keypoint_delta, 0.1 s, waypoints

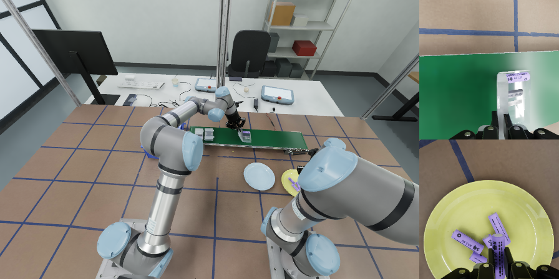R 542 865 463, 0 100 1, 90 1 -44, 14. L 204 803 782, 42 91 -4, 90 -42 -7, 9. Camera 936, 1 75 66, 100 -2 0

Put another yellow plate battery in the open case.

R494490542509499499481500507 L500500500492504501508496499
